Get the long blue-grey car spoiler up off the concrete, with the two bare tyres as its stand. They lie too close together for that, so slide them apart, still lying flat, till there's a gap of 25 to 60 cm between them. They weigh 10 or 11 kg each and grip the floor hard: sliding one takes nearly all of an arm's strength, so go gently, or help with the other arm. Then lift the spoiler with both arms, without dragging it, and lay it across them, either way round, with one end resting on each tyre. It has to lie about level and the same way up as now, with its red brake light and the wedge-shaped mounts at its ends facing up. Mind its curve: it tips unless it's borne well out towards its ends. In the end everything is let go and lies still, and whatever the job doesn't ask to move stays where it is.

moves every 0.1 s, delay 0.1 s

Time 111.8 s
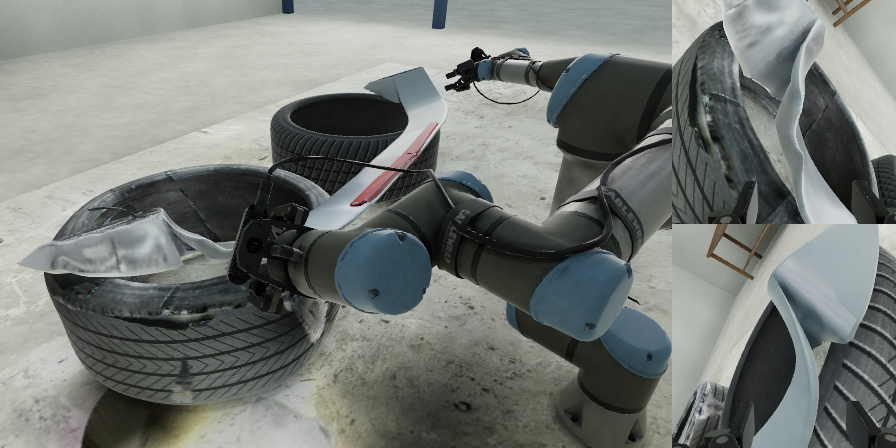C531 R606619708405526483513583554063 L470597386447542573526425561064

R528458504 L516456479
R520461503 L511460485
R514468503 L508466489
R507482502 L504479494
R505487501 L503485496
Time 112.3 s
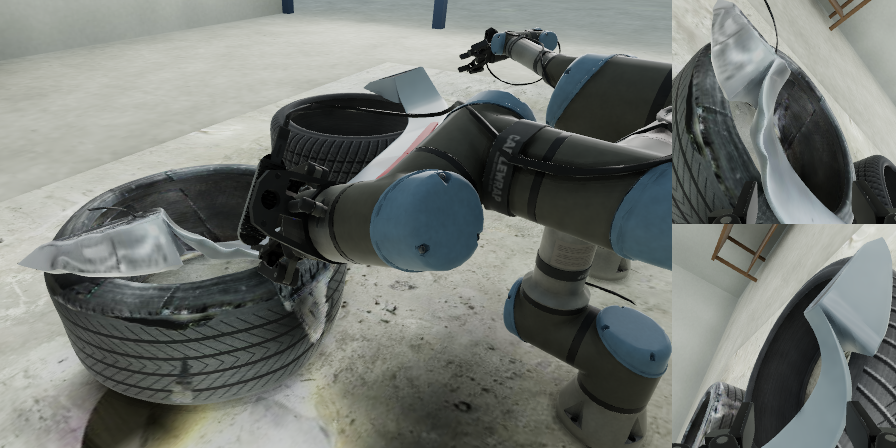C531 R616601710405526483513583555063 L476578378446542573526426562064

R503496500 L501495498
L500497499
R500503501 L499501499
R500503501
hold
